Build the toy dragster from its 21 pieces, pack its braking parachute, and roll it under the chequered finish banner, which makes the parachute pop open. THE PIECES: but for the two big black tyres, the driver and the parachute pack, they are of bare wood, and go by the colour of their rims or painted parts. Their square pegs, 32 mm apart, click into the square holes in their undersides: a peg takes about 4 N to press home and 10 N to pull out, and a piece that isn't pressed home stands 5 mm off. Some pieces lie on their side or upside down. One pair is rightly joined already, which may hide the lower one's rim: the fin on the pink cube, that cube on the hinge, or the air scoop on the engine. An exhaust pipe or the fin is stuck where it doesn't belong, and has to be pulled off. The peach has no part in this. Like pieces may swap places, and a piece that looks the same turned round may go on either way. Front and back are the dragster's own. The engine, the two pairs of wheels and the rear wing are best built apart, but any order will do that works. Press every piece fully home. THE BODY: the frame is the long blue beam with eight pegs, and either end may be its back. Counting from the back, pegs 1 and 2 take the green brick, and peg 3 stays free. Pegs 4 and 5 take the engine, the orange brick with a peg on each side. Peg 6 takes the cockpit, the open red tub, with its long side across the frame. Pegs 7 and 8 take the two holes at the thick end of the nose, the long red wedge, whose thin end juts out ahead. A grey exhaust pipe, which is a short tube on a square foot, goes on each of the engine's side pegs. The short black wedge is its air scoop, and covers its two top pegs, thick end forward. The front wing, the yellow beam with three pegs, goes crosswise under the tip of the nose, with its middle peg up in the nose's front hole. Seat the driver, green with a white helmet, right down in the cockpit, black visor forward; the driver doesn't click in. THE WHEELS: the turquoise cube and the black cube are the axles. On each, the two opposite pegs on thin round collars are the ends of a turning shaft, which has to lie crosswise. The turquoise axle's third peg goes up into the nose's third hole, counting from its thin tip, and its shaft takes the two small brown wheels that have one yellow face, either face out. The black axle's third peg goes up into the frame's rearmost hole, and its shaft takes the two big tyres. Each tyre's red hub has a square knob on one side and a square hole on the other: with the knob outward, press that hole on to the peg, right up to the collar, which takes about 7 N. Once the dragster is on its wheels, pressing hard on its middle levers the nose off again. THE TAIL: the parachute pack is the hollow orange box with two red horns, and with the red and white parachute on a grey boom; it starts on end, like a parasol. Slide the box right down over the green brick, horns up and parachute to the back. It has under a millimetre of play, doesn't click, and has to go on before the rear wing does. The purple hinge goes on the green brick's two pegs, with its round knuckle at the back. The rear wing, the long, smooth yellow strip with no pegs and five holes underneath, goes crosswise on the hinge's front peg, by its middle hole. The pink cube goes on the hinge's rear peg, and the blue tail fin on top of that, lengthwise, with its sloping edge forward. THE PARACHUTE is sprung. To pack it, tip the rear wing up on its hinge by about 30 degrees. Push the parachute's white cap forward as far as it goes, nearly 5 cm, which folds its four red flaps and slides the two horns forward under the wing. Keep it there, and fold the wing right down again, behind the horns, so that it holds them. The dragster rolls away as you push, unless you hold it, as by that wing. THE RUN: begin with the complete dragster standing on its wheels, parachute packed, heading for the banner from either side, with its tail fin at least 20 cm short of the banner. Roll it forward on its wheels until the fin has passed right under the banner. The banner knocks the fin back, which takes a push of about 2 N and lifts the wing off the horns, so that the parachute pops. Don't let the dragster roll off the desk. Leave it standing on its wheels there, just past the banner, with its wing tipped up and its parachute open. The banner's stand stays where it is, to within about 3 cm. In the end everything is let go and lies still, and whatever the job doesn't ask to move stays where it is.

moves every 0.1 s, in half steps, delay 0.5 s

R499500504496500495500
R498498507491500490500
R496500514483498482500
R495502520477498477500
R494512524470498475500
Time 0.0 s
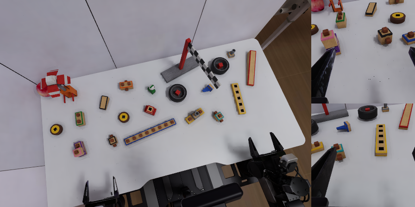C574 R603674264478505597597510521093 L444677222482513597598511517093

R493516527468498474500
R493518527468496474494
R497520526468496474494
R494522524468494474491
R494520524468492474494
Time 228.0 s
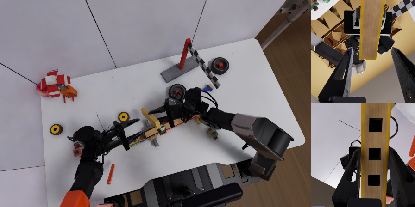C574 R490667280404523486526562426031 L485659271585520548470443577048

R485500492
R490498493
R496500493
R496500493
R498500492
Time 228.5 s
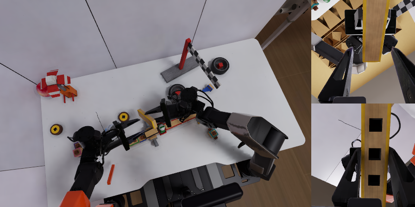C574 R487667279404521482527559424031 L485659271585520548470443577048

R498500492
R498500494
hold
hold
hold
hold
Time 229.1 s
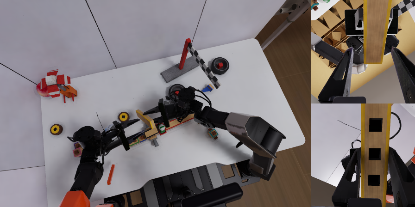C574 R485667278404522481528558424031 L485659271585520548470443577048

L505504511
L512508520
L511508516
L512506513
L514502513
L516502512
L513504511
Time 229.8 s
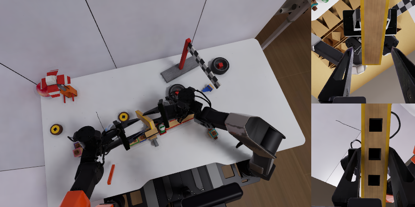C574 R485667278404522481528558423031 L486659272585520548470443577048

L513504509
L513502509
L510500507
L505498505502502501460
L501496504502502501460
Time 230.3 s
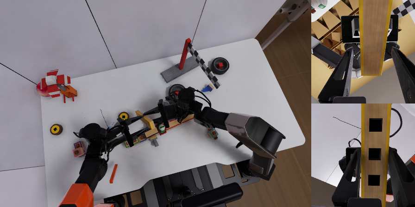C574 R485667278404522481528558423031 L489661274585520548470443577048

L501496502502500499465
L501496502502500499469
L501498502502500499469
L501498502502500499469
R500504500500500500516
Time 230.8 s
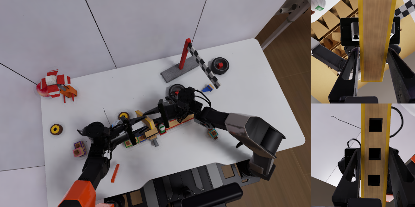C574 R485667278404522481528558423031 L491661276585520548471443577033

R500508500498500499516
R500508500498500499514
R500506500
R519498507
R537492513502500499500
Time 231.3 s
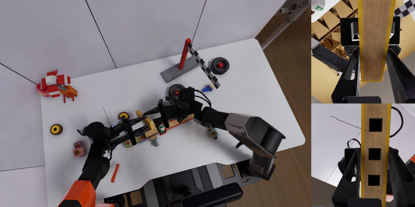C574 R485667278404522481528558424031 L491661276585520548471443577031

R549486518
R551482519
R533486514 L494502500497496505490
R517490510 L489504497496490507490
R507496504 L474502495493482512490
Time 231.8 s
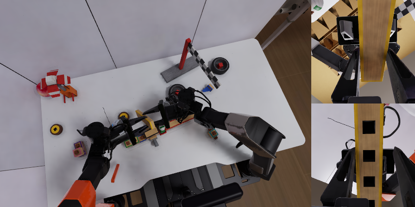C574 R487668278405522480530557423046 L491660276586520548471442576031

R505498505 L462500492492476517490
R504498505 L449498489489472520490
R504498505 L442496487489472522490
R504498505 L433496483488474522490
L426498481485474521490
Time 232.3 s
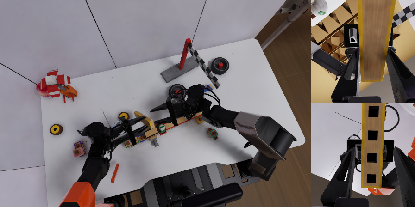C574 R493666280404522480529557423046 L489662276582525551469444577031

L422498482485476521490
L420500483485478521490
L443498489489484513490
L443500489489484513490
L431504484486484516490
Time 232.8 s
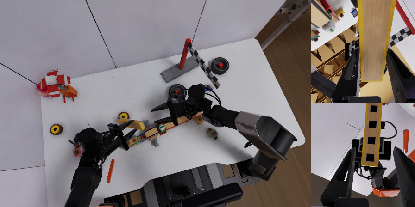C574 R494665280404522481529557423046 L476664273563545563462447576031

L436502487487486514490
L434502487485486514490
L429506484481486516490
L432506486483486513490
L430506486485488513490
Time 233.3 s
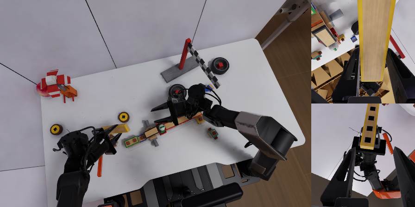C574 R494665280404522481529558423046 L461666268545562564459450576031

L427510483481488514490
L431510484481488514490
L431510484480490512490
L426512481478490512490
L432512486480490512490
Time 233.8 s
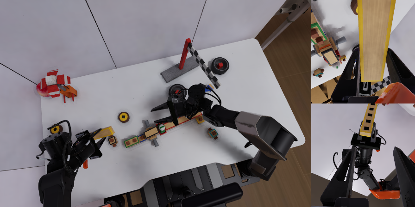C574 R494665280404522481529558423046 L445668264530575559457455579031

L436514485478490510490
L431516482474492511490
L442514485480494510490
L442516485477494508490
L439520482471494508490
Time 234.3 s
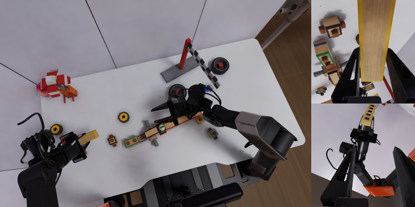C574 R494665280404522481529558423046 L429671260516587547456464582031

L451514489479494506490
L460520490478496504490
L463520487476498505490
L464518491478498504490
L478514496488500501490
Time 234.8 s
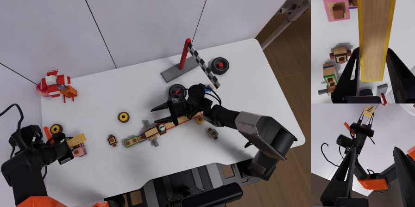C574 R494665280404522481529558423046 L414675256505596528455477586031

L484512496488500501490
L486512494484500502490
L486512496484500502490
L494512500491500498490
L498510501
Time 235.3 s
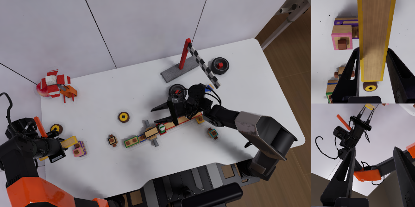C574 R494665280404522481529558423046 L405679253501599510453491588031

L499512498
L501514496
L503516495498500501490
L503510495
L501502498
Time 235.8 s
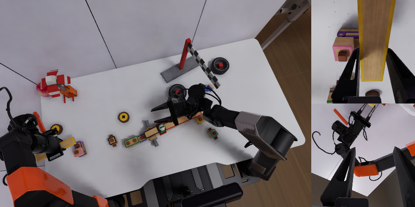C574 R494665280404522481529558423046 L402682253499600500454499589031

hold
hold
hold
L505486496500506500490
L507476496500514500490
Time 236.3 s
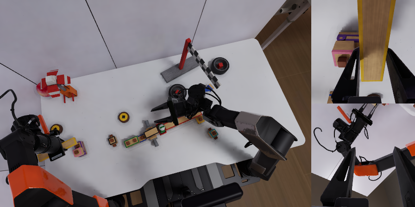C574 R494665280404522481529558423046 L402685252499600500454500589031

L513464494501524502490
L515458496501532502490
L519458495500536500490
L519464495500536500490
L521470494500536500490
L523474494502536501490
L523480494502536501490
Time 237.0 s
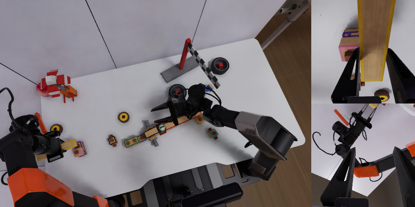C574 R494665280404522481529558423046 L404681251499600499465501594031

L525484491500536500490
L524490489498536499490
L524492489498538501490
L523494492498536501490
L523496494500536500490
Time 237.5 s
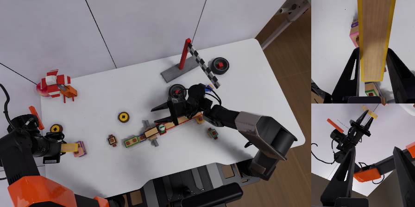C574 R494665280404522481529558423046 L409673250499600500497500600031

L523502494500538500490
L523504492500538500490
L523506492500536500490
L523510492500536500490
L525514493500536500490
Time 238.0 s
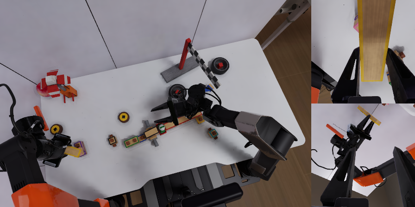C574 R494665280404522481529558423046 L414671248498600500529501596031

L525518493498536501490
L523524492498538501490
L521528492500538500490
L522538490500536500490
L521544492498534501490
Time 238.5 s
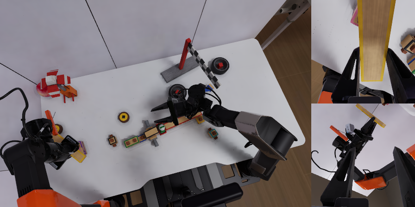C574 R494665280404522481529558423046 L419672246498600500559501581031

L514532492498522499490
L509528495498514499490
L508528498500512500490
L507530496500512500490
L507526496500512500490
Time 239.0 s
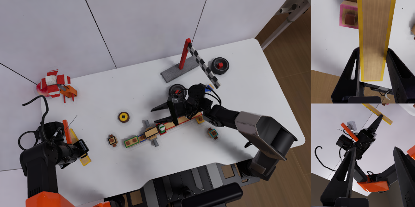C574 R494665280404522481529558423046 L424679245497600501582502557031

L503516497500506500490
L501512498
L498512499
L498516499
L497516497
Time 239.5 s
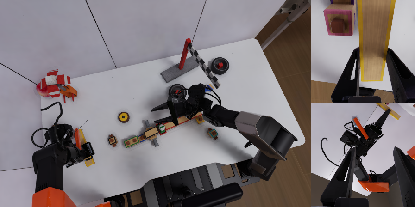C574 R494665280404522481529558423046 L426686244497600501589502546031

L497516497499500498490
L497510497
L498506499
hold
hold
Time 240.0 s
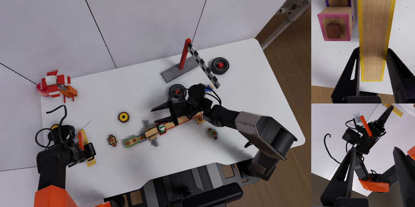C574 R494665280404522481529558423046 L426689244497600501590502544031

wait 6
L496504493499502496490
L492506488496502493490
L489510491
L490512494
L493506498
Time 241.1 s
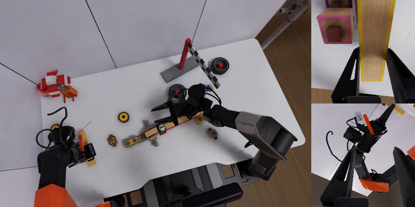C574 R494665280404522481529558423046 L425691243498600501590502544031

L498506499
L500506500
L502508499
L502510501
L502510501
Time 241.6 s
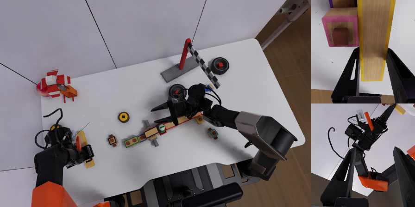C574 R494665280404522481529558423046 L424693242501600499590500543031

L502508499
L502504499
hold
hold
hold
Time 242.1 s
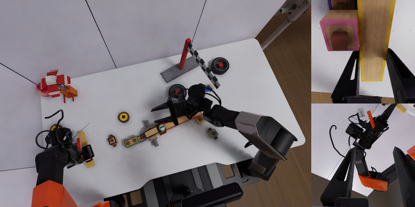C574 R494665280404522481529558423046 L423695242501600500590499543031

L502506499
L503510497
L503512495498500499490
L503512497
L502508499
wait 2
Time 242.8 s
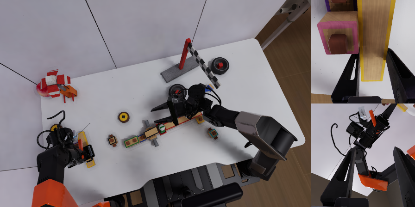C574 R494665280404522481529558423046 L424696242501600499590499543031

hold
L498502501501498498490
L498502499503496497490
L497502497498498494490
L498498494494502493490
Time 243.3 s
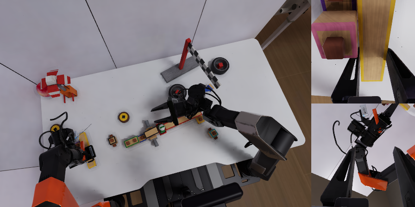C574 R494665280404522481529558423046 L424698241501600498590499543031

L497498497491504498490
L496498499493506506490
L497498503499502511490
L501500504505498509490
L501500504509498502490
L499500498509498495490
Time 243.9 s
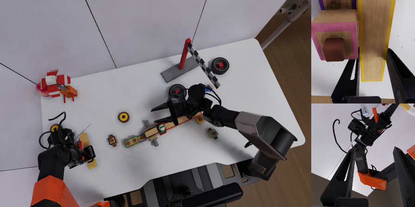C574 R494665280404522481529558423046 L424698241505600497590497543031

L499498498503500497490
L498498494496500501490
hold
hold
hold
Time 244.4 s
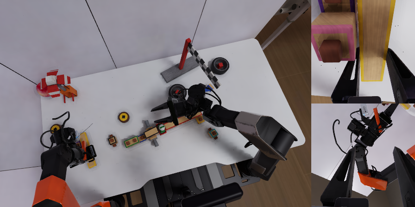C574 R494665280404522481529558423046 L424699241501600498590500543031

hold
hold
hold
hold
L499500502502500499490
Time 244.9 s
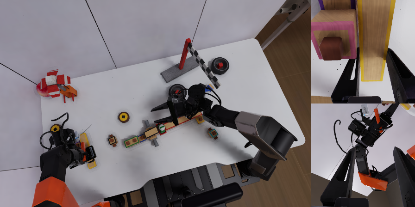C574 R494665280404522481529558423046 L424698241501600498590500543031

L497500503503498497490
L496496501
L498490499
L500486500
L500484500
L499484502
L499484502
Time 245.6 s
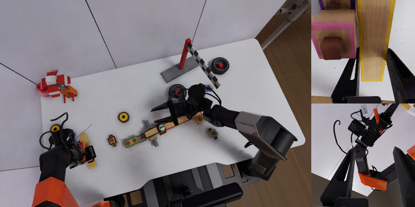C574 R494665280404522481529558423046 L424698241502600498590499543031

L498490501
L498496501
hold
hold
L499506498
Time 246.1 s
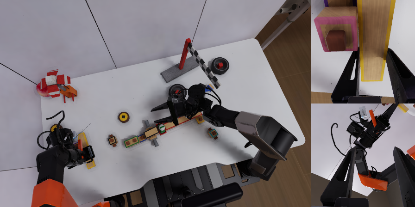C574 R494665280404522481529558423046 L424695241502600498590499543031

L499512498498500499490
L501512498
L501512498
L503514495499498498490
L503510495498498494490
L503504495497498490490
L499500498495502497490
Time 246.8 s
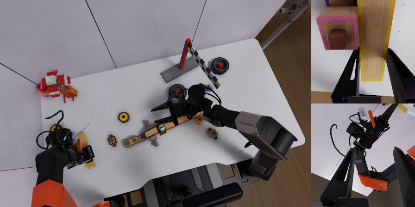C574 R494665280404522481529558423046 L424695241502600498590499543031

L498500499492506502490
L499500502496504507490
L499502504501500510490
L501502504505498505490
L502502501510496497490
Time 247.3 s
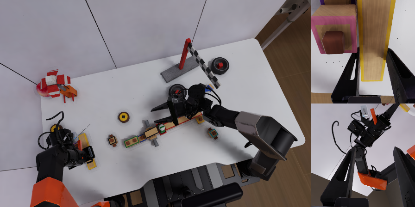C574 R494665280404522481529558423046 L425697240506600497590496544031

L503502497503498497490
L500502494498502499490
hold
hold
hold
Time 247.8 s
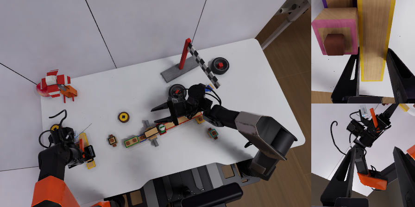C574 R494665280404522481529558423046 L424697241502600496590500543031

hold
L500502500502496499490
L499504502504494499490
L498502501502496493490
L501500498499496490490
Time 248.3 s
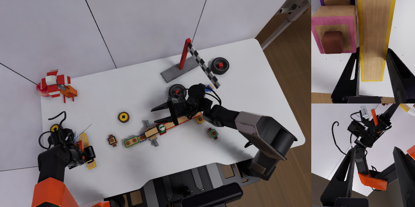C574 R494665280404522481529558423046 L424697240503600497590499543031

L499500498494500493490
L498498501491506498490
L499498502493506504490
L499500502496506507490
L501500504501502510490
L501502504505498511490
L503502503508496506490
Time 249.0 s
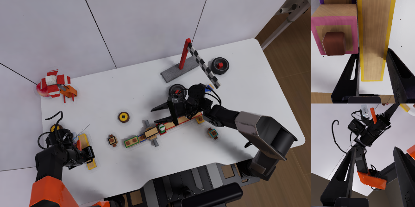C574 R494665280404522481529558423046 L424697240507600495590496544031

L504502501511494501490
L504502499507496496490
L503500497504500491490
L499500498498500494490
L499498498496500501490
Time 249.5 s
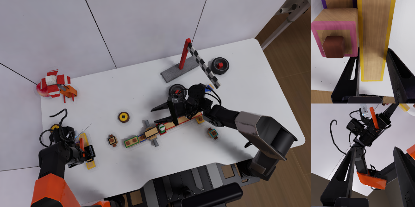C574 R494665280404522481529558423046 L424697240501600493590502542031

hold
hold
hold
hold
L499500502
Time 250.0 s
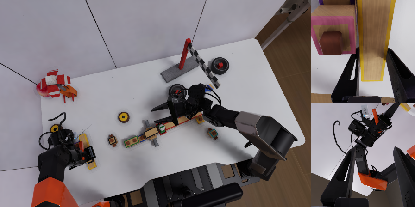C574 R494665280404522481529558423046 L424698240503600497590498543031

L496498501501500498490
L496492501
L496486499
L498484501
L499484502
L499490502
L498496501
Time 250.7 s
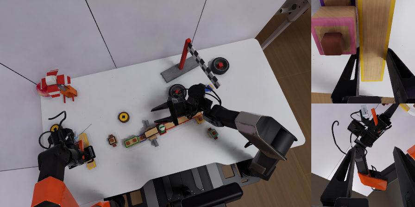C574 R494665280404522481529558423046 L424697240503600496590499543031

hold
hold
L500498500496500501490
L500498500492500502490
L500504500492502500490
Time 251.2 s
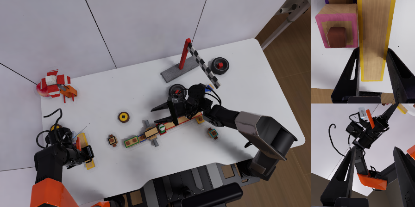C574 R494665280404522481529558423046 L424695240504600496590499543031

L502512499494502500490
L503514497493500498490
L505516495
L505512495
L503506495499498496490
L501502498500496492490
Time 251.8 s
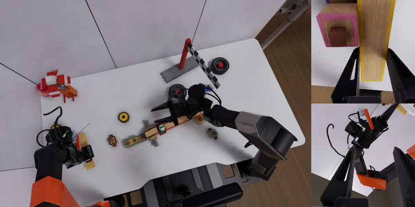C574 R494665280404522481529558423046 L424694240503600493590500543031

L499500498495502495490
L497500497490506501490
L496500501496504507490
L499502504501502510490
L501502502505498505490
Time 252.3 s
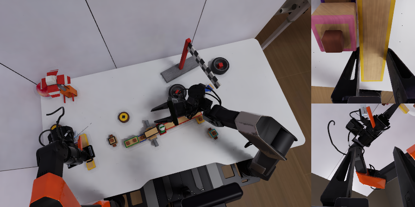C574 R494665280404522481529558423046 L425696240505599491590499543031

L504502499508494500490
L501502496503496497490
L498502494496502499490
L497502497
hold
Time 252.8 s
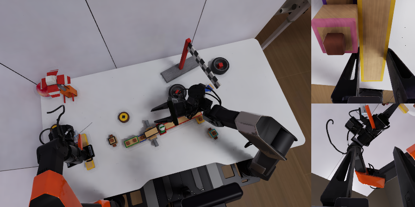C574 R494665280404522481529558423046 L424696240503599488591502542031

hold
hold
hold
L501502502502498499490
L501504504506496498490
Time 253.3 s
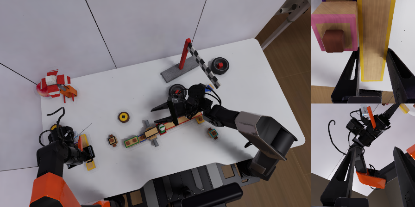C574 R494665280404522481529558423046 L424697239504599490590501543031

L502502501504494493490
L503500497501494489490
L501498496494500493490
L498498499491506496490
L497498503492508500490
L499500502493508504490
L499500502496506509490
L501502504501502510490
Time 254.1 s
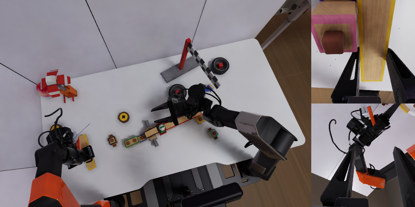C574 R494665280404522481529558423046 L425697239508599491589497545031

L503504503505498509490
L505504503508496508490
L504502501509494504490
L504502499512492499490
L501502498507496494490
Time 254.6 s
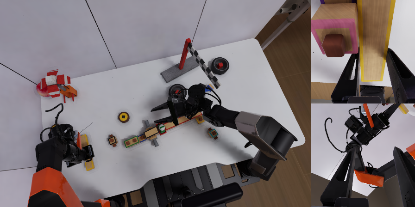C574 R494665280404522481529558423046 L424696239504599484592502540031

L498500494501502489490
L499498498498502494490
L500498500496498501490
hold
hold
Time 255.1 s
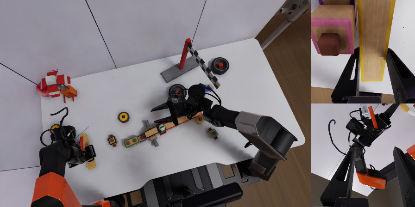C574 R494665280404522481529558423046 L424697240502600491590502544031

hold
hold
L503484503
L505466505502500501490
L506446507
